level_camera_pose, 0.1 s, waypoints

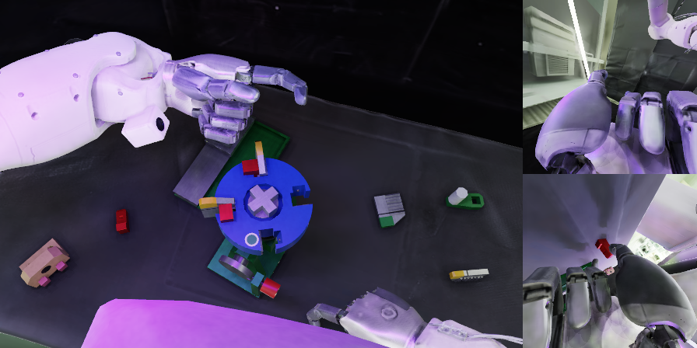R 100 757 35, -55 82 -16, 29 1 -96, 36, tips -47 -71 200, -42 -113 200, -21 -75 99, -2 -79 92, 15 -87 82. L 12 429 271, 60 -40 -70, 75 58 31, 62, tips -55 63 200, -54 136 201, -20 75 102, 0 77 96, 19 83 84. Camera 796, 0 92 40, 100 0 0
R525689259445582484529501404036t500500500i500500500m500500500r500500500l500500500 L503607318560460430575558531062t500500500i500500500m500500500r500500500l500500500

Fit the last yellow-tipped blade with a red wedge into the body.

R525690259444581484527500404038 L503607318560461430575558532064i500499500
